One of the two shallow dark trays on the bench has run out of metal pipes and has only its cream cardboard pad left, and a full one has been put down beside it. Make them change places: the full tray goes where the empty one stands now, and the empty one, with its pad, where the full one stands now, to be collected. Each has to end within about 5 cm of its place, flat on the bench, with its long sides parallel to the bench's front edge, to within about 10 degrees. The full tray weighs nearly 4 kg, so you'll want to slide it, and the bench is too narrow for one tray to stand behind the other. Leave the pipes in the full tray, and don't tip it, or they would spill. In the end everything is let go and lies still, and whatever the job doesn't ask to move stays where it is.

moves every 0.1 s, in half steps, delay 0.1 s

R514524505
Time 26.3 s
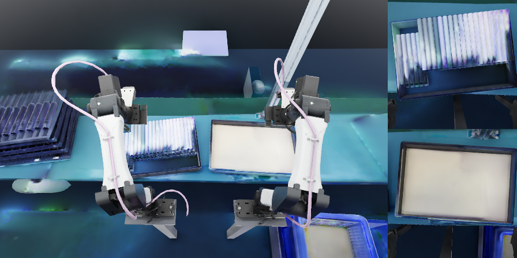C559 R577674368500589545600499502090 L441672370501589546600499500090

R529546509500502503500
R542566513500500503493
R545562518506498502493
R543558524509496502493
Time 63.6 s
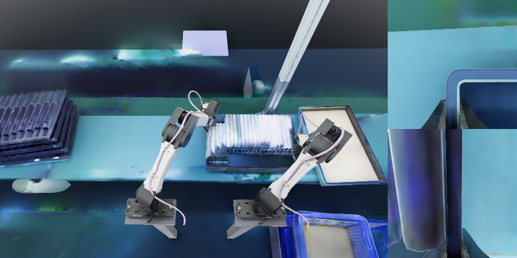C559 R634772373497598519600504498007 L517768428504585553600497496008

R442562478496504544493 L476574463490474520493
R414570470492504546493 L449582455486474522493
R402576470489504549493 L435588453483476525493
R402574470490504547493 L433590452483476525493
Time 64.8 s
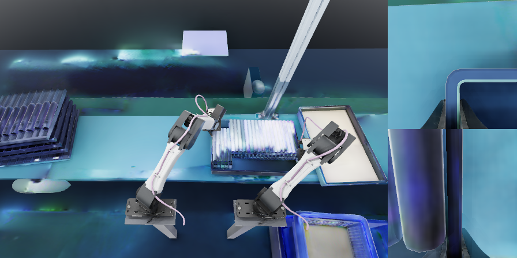C559 R639779369496599514600504498007 L522776424503587549600499496008

R419560477494504537493 L442578454485482524493
R418560478494504537493 L440576453485482524493
R416558477494504537493 L440576453485482524493
R416558477494504537493 L440574453485482524493
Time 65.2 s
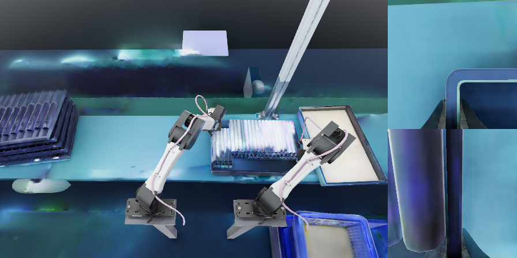C559 R639779369496599514600504498007 L522777424503587549600498497008

R416558477495504539493 L440572453485482524493
R418556476494504537493 L440568456486484525493
R419552477494504537493 L442566457485486524493
R421546478495504536493 L442564457484488521493
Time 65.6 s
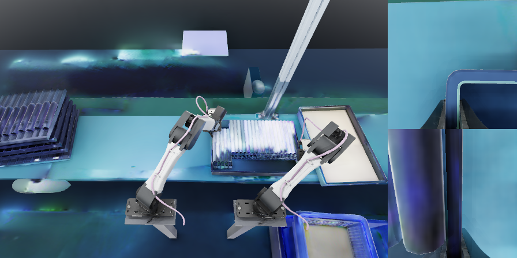C559 R639780369496599514600504498007 L522777424502587549600499498008

R422546480495502536493 L442564457484488521493
R422546480495502536493 L442564457484488521493
R439536473492502527493 L463554460484494512493
R457528467490502518493 L483542461482500505493
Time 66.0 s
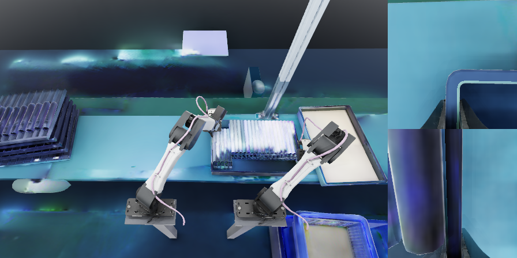C559 R639780369496599513600505498007 L522777424502587549600499498008

R460524470492502515534 L486532464486500504533
R461518474495502512534 L488524468490500502533
R460472473496502510524 L489490467490502499524
R450432472498500511500 L501464453481508494500
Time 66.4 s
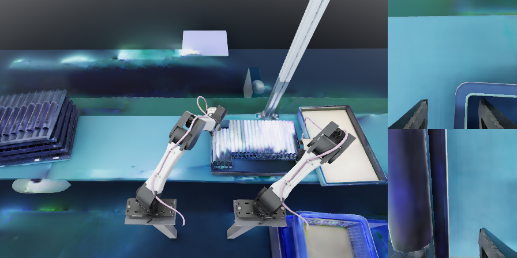C559 R641779369500599514600501499039 L520775426496583555600503502040

R458410466499508513500 L493428444478510492500
R461416453498516520500 L492396442481512488500
R463478430494528532500 L473410431477514490500
R465536413490538542500 L456444419471516493500
